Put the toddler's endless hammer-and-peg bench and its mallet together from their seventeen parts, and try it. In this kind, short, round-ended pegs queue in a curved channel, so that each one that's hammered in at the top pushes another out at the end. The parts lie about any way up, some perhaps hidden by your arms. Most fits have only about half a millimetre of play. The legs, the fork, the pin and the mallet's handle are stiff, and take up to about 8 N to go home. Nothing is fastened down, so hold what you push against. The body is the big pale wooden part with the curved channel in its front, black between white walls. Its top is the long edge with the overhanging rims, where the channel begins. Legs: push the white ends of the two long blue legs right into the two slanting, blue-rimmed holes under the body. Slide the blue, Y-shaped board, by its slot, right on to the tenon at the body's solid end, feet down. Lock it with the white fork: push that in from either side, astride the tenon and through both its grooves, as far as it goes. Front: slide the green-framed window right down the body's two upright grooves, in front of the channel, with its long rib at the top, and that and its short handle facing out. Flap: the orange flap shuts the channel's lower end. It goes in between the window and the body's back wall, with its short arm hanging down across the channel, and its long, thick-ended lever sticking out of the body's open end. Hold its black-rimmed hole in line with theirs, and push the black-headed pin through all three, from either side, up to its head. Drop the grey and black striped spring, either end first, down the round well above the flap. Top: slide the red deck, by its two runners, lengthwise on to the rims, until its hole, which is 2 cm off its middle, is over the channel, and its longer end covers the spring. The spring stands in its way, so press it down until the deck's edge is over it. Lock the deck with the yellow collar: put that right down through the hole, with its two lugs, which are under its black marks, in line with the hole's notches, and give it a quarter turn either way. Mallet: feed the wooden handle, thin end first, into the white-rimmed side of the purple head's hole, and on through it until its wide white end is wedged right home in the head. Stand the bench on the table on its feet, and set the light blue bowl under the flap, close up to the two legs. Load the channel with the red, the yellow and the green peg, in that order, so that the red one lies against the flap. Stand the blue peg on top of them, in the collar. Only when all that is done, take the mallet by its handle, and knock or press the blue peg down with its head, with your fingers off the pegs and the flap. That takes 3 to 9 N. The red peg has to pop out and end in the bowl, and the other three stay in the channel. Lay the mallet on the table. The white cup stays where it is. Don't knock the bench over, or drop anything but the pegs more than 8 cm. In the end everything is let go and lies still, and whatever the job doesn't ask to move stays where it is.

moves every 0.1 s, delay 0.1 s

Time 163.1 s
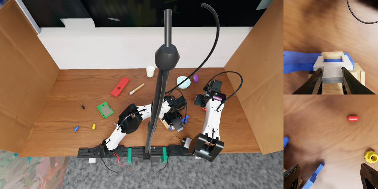C557 R601699354517591538591500459066 L559727329532592478413520454019

L500506494
L500506494
L500505494
L500506494
L500505494
L500505497
L501505500500502500490
L501504501
L502503502
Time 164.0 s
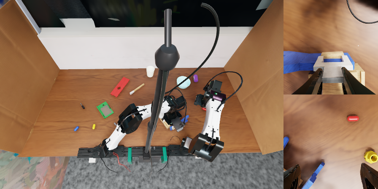C557 R601699354517591538591500459066 L559727329532592478413520455019

L503503502
L504502503
L503503502
L501503501
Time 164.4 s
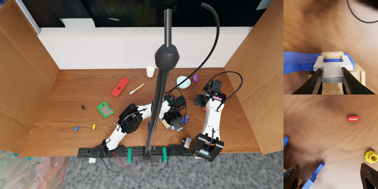C557 R601699354517591538591500459066 L559727329533592478413520455019

L500503500
L498504499
L500505499
L501506499
L501506499
L501507498
L501507498
L501507498
L501507498
L501507498
L501507498
L501507498
L501507498
L501507498
L501507498
L501507498
L501507498
L501507498
L501507498
L500504497502500501490
L499500495503500502490
L498497494504499503490
L497494493505499503490
L497494494504499503490
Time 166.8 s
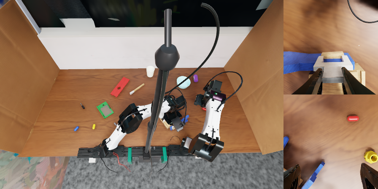C557 R601699354517591538591500459066 L559727329532592479413520455019

L497494495503499503490
L498494495503499502490
L498494495
L498494495
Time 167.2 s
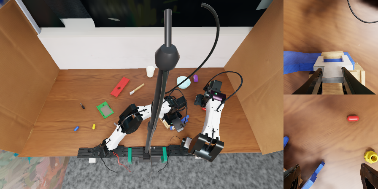C557 R601699354517591538591500459066 L559727329532593480413520455019

L498494495
L498494496
L498494497
L499494497
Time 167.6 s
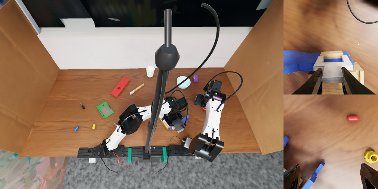C557 R601699354517591538591500459066 L559727328529594483413519455019

L500494498
L501494498
L502494499
L502494499
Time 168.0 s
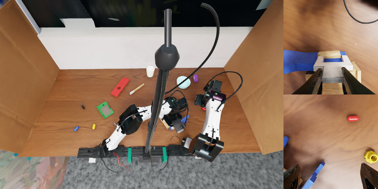C557 R601699354517591538591500459066 L558727328528594483413518455019

L502494499
L502494499
L502495499
L502496499
L502498500
hold
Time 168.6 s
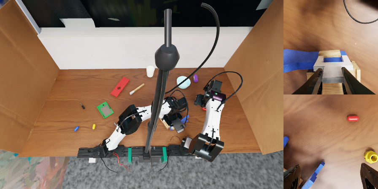C557 R601699354517591538591500459066 L558726328529594483413519455019

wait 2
L502501502497501498490
L503501505494502496490
L503501505494502496490
L504502504496502497490
L504503503498502498490
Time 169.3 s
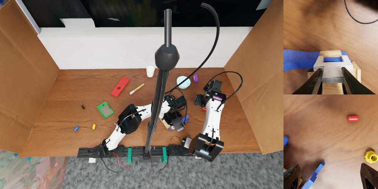C557 R601699354517591538591500459066 L558725329532593479413519454019

L504504503
L504504502
L504504502
L504504502
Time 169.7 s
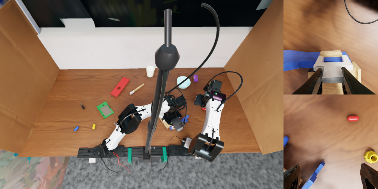C557 R601699354517591538591500459066 L558725329532592479413520454019

L503505502
L503506501
L501507500
L500506500
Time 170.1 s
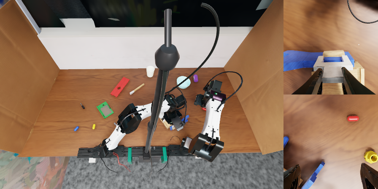C557 R601699354517591538591500459066 L559725329533592478413521455019

L500504500
hold
hold
hold
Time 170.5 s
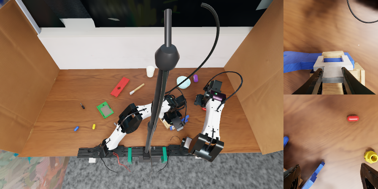C557 R601699354517591538591500459066 L559726329533592478413520455019

hold
L500502499
L501505498
L501507497501500501490
L499510496
L498510495500500503490
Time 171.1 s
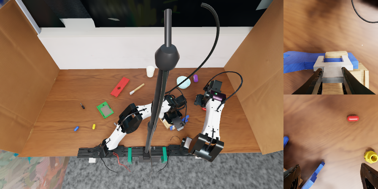C557 R601699354517591538591500459066 L560726330534591478413522455019

L496509495500500503490
L496509495500500503490
L495508496500500503490
L495508496500500504490
L495508495500500504490
L495508496500500503490
L495507497500500503490
L495507497500500503490
L495507497500500503490
L495507497500500503490
L495507497500500503490
L495507497500500503490
L495507497500500503490
L495507497500500503490
L495507497500500503490
L495507497500500503490
L494507497500500504490
L493507497501500505490
L493506497501500504490
L493505498501500503490
L492505498501500503490
L491506497501500504490
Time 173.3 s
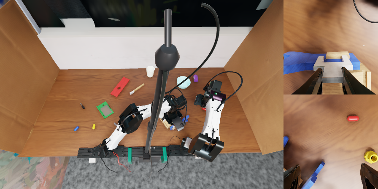C557 R601699354517591538591500459066 L560727330535591479413523456019

L492506498500500504490
L494506499500500504490
L496505500501500504490
L498505500501500503490
L497505500501500503490
L497506498500500503490
L497507498500500503490
L497508498500500503490
L497508498500500504490
L496508497500500504490
L497508498500500503490
L497508498500500503490
L496508498500500504490
L497508498500500504490
L497508498500500503490
L497508498500500503490
L497508498500500503490
L497508498500500503490
L497508498500500503490
L496508498500500503490
L496508498500500503490
L495505498499500503490
L494501499499499503490
L494498500
L494494501498499502490
L494494501
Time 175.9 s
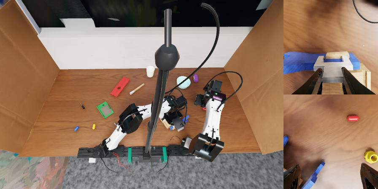C557 R601699354517591538591500459066 L559727329532592478413520456019

L499493503
L501493503
L501493502
L501493502
L501493502
L502493503
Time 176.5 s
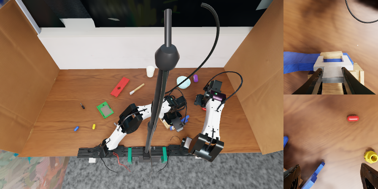C557 R601699354517591538591500459066 L558727329531593478412518456019

L504493503
L504494503
L503495503
L501497502
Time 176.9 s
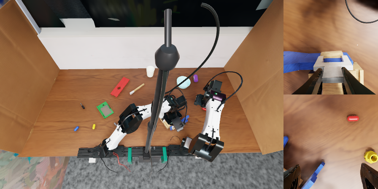C557 R601699354517591538591500459066 L559726329531592478412519456019

L501497502
hold
hold
hold
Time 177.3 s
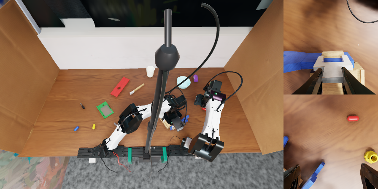C557 R601699354517591538591500459066 L559726329532592478413519455019

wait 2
L500502499
L501505499
L500508498501501500490
L501510497
L499511497
L497510496
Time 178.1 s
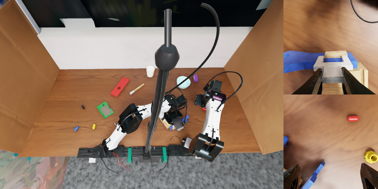C557 R601699354517591538591500459066 L560726330534592478413521455019

L496510495
L496510496
L496510495
L496509495
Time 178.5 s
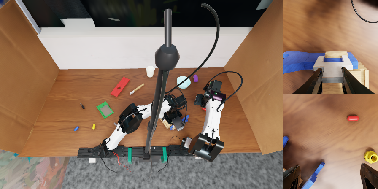C557 R601699354517591538591500459066 L560727330534592478413521455019

L497507496
L497506497
L497506498
L497506498
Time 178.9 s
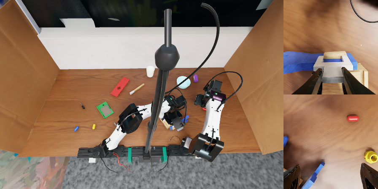C557 R601699354517591538591500459066 L560727330534592478413522455019

L497505498
L497505499
L497505498
L498505498
L498505498
L498505498
L498505498
L498505498
L497506498500501503490
L497506499500501504490
L496506499500501503490
L497505500
L496505500
L495505500
L496505500
L498505501
L499505502
L501505502
L500505501
L500506500
L500507500
L500508500
L500508500
L500508500
L499508499
L500508499
L500508500
L500508500
L500507500
L500507500
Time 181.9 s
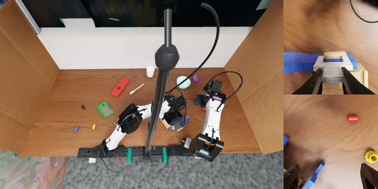C557 R601699354517591538591500459066 L560727330534592478413522456019

L500507500
L500507500
L500507500
L500507500
L500507500
L499503500
L498499501500500501490
L498495501499499500490
L497491501
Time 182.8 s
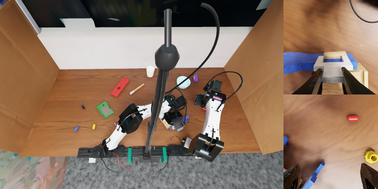C557 R601699354517591538591500459066 L560727330533592478413521456019

L497491501
L499491502
L501490502
L501490502
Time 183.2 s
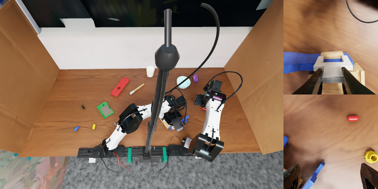C557 R601699354517591538591500459066 L559727329532592478413520456019

L501490502
L501490502
L503491502
L504491503
L504491503501499497490
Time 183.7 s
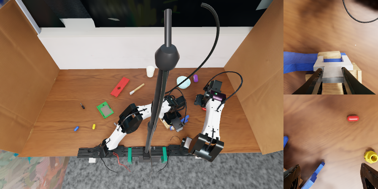C557 R601699354517591538591500459066 L558727329531592477412518455019

L504491503
L503492502
L503493502
L502494501
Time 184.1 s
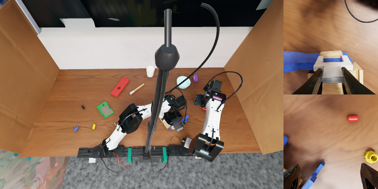C557 R601699354517591538591500459066 L558726329531592478412519456019

L501495501
L500496500
L500497500
L500497500
L500497500
L500497500
L500497500
L500497500
L500497500
L500497500
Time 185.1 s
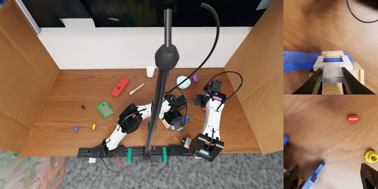C557 R601699354517591538591500459066 L559726329532592478413519455019

L500497500
L500501500
L500505499500501500490
L501509498
L501512497500502501490
L499512497
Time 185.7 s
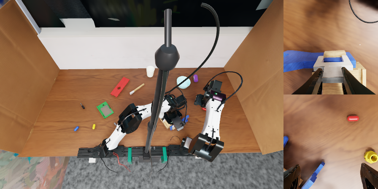C557 R601699354517591538591500459066 L560725330534592479413522455019

L498512496
L497512496
L497513496500502502490
L498512496
L497512496500502503490
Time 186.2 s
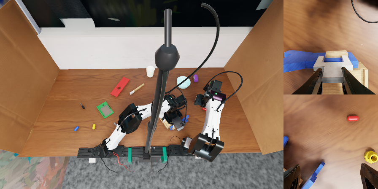C557 R601699354517591538591500459066 L560726330534592479413522455019

L497509497
L498509497
L498508497
L498507498
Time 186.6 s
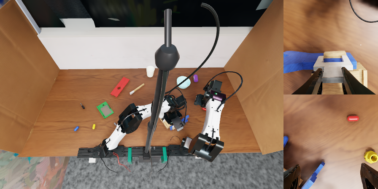C557 R601699354517591538591500459066 L559726330533592478413521456019

L499506499
L499506500
L499505500
L499505500
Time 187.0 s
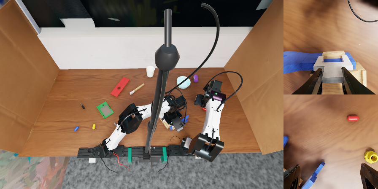C557 R601699354517591538591500459066 L559727329533592479412521456019

L499505500
L499504500
L499504500
L500504500
L500504500
L500503500
L500503500
L500503500
L500503500
L500503500
L500503500
L500503500
L500503500
L500504501
L499505501
L498504501
L497504501
L496504501
L496504500
L497504500
L498505500
L499504501
L501504502
L500505501
L500505499
L500506499
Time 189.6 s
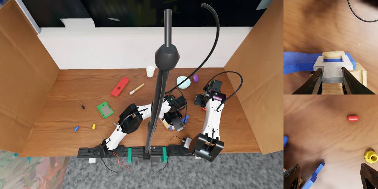C557 R601699354517591538591500459066 L559727329532592478412520456019

L500507500
L499507500
L499507500
L499507500
L499507500
L499507500
L499507500
L499507500
L499507500
L499507500
L499507500
L499507500
L499507500
L499507500
L499503500
L498498500
L498493501499499500490
L498489502
L499489502
L500489501
L501489501
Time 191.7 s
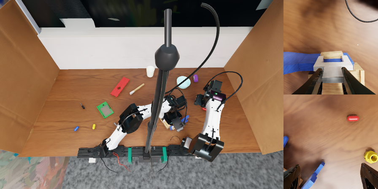C557 R601699354517591538591500459066 L559727329531592478412519456019

L501489501
L501489501
L501489502
L502489502500499497490
L503489502500499497490
